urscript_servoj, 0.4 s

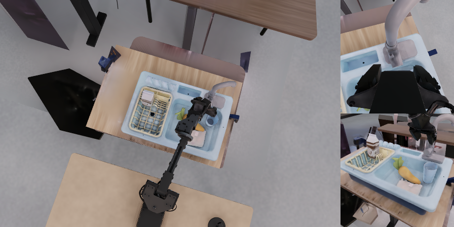R joints -8 0 7 -14 52 16, 375 -81 152, 48 -22 -85, -32 -94 7, 50. Camera 117 -14 1180, 18 5 -98, 28 -96 0
servoj([-0.1342, 0.0067, 0.1199, -0.2415, 0.9052, 0.2768])
rq_move(3)

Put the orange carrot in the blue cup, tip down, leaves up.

servoj([0.0158, 0.0495, 0.1084, -0.4705, 1.1149, 1.0182])
rq_move(0)
